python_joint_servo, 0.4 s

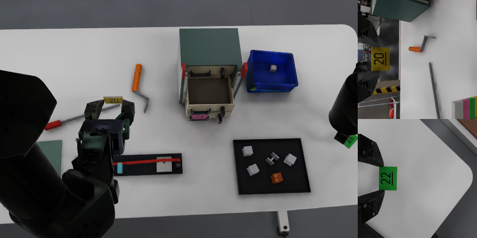R joints -60 -45 69 -68 -157 -67 -87, 458 -470 56, -18 -16 -97, -69 72 1, 43. L joints -121 1 -169 -137 -25 76 -33, 504 132 168, 83 0 -55, -1 100 -1, 43. Camera 174 11 858, 38 -4 -92, -2 -100 4
right.servo_j([-1.044, -0.788, 1.200, -1.179, -2.738, -1.164, -1.527])
right.gripper.move(0.043)
left.servo_j([-2.120, 0.016, -2.952, -2.398, -0.431, 1.324, -0.580])
left.gripper.move(0.043)

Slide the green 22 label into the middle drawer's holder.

right.servo_j([-1.089, -0.809, 1.260, -1.208, -2.800, -1.183, -1.500])
right.gripper.move(0.033)
left.gripper.move(0.032)
